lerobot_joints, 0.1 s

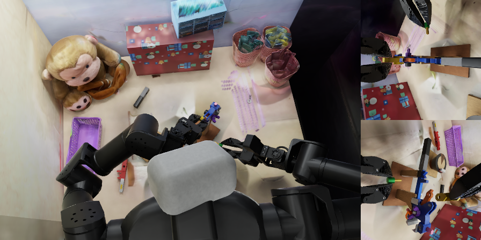R joints -10 -85 56 -131 -42 6 0, 309 -161 134, 45 63 -64, 85 -53 8, 13. L joints -39 23 -50 -123 -82 -64 -69, 388 -84 240, 53 -45 -72, 66 75 2, 10. Camera 6 15 1266, 35 -2 -93, -10 -99 -2
{"right_j1.pos": -9.5, "right_j2.pos": -85.5, "right_j3.pos": 56.5, "right_j4.pos": -131.0, "right_j5.pos": -42.4, "right_j6.pos": 5.7, "right_j7.pos": 0.0, "right_grip.pos": 14, "left_j1.pos": -39.2, "left_j2.pos": 22.9, "left_j3.pos": -49.9, "left_j4.pos": -122.6, "left_j5.pos": -81.9, "left_j6.pos": -64.2, "left_j7.pos": -69.2, "left_grip.pos": 11}

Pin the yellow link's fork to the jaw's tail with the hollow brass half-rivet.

{"right_j1.pos": -11.0, "right_j2.pos": -84.4, "right_j3.pos": 54.9, "right_j4.pos": -134.5, "right_j5.pos": -48.1, "right_j6.pos": 10.6, "right_j7.pos": -5.4, "right_grip.pos": 0, "left_j1.pos": -38.3, "left_j2.pos": 23.2, "left_j3.pos": -50.2, "left_j4.pos": -122.6, "left_j5.pos": -83.9, "left_j6.pos": -63.8, "left_j7.pos": -67.7, "left_grip.pos": 0}
